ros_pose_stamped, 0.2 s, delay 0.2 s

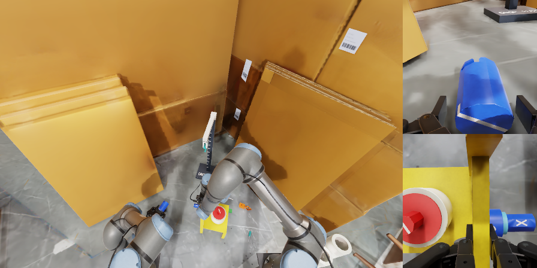R 416 5 335, -14 3 -99, 21 98 0, 18. L 506 374 26, 82 -45 -35, -48 -87 0, 77. Camera -73 52 1576, 70 -1 -72, 0 -100 2
right_pose: {position: {x: 0.4155, y: 0.0048, z: 0.3352}, orientation: {x: -0.104, y: -0.992, z: -0.008, w: 0.069}}
right_gripper: {position: 0.0175}
left_pose: {position: {x: 0.5055, y: 0.3737, z: 0.0262}, orientation: {x: 0.797, y: -0.206, z: 0.550, w: 0.142}}
left_gripper: {position: 0.0772}

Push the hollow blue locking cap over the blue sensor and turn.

right_pose: {position: {x: 0.4158, y: 0.0048, z: 0.3351}, orientation: {x: -0.104, y: -0.992, z: -0.008, w: 0.069}}
right_gripper: {position: 0.0002}
left_pose: {position: {x: 0.5051, y: 0.3731, z: 0.0252}, orientation: {x: 0.797, y: -0.206, z: 0.550, w: 0.142}}
left_gripper: {position: 0.0376}
